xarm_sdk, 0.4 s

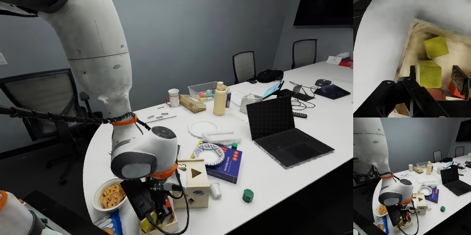R 250 -193 63, -20 11 -97, 48 88 0, 52. Camera 23 -415 646, 77 38 -51, 42 -91 -5
arm.set_servo_cartesian([250.1, -193.0, 63.1, 179.7, -13.1, 151.4])
arm.set_gripper_position(508)

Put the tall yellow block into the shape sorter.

arm.set_servo_cartesian([253.7, -195.9, 57.8, 180.1, -13.3, 151.7])
arm.set_gripper_position(118)
